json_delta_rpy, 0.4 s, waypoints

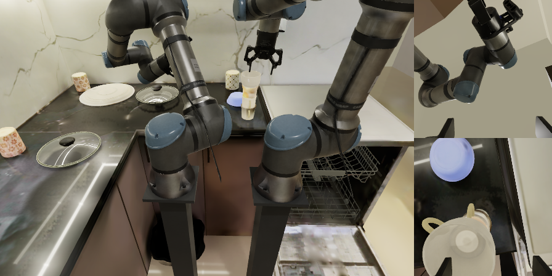R 442 -147 221, 3 7 -100, -17 -98 -8, 87. L 449 145 333, -29 -79 54, 88 1 48, 87. Camera -560 5 579, 82 7 -57, 7 -100 -3

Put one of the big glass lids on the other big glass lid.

{"right": {"position": {"x": 0.0, "y": 0.2, "z": 35.6}, "rotation": {"roll": 0.5, "pitch": 0.2, "yaw": 0.2}, "grip": 1.00}, "left": {"position": {"x": 0.0, "y": -0.4, "z": -0.5}, "rotation": {"roll": -0.1, "pitch": 0.1, "yaw": 0.0}, "grip": 1.00}}
